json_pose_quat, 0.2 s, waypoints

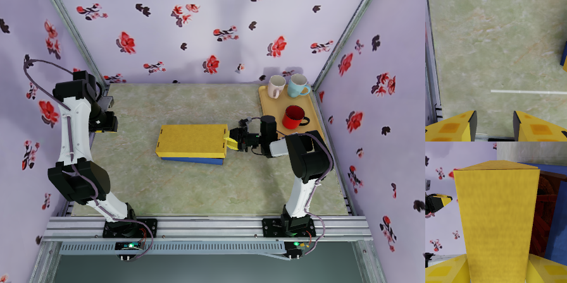R 337 -71 104, 10 98 -16, -1 -16 -99, 40. L 298 372 238, 16 4 -99, 2 -100 -3, 29. Camera -174 2 949, 51 -1 -86, -1 -100 1
{"right": {"position": [0.337, -0.071, 0.104], "rotation": [0.647, -0.761, 0.037, -0.034], "gripper": 0.040}, "left": {"position": [0.298, 0.372, 0.238], "rotation": [0.018, -0.997, -0.010, -0.079], "gripper": 0.029}}

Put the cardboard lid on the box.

{"right": {"position": [0.334, -0.070, 0.103], "rotation": [0.648, -0.761, 0.034, -0.027], "gripper": 0.037}, "left": {"gripper": 0.030}}
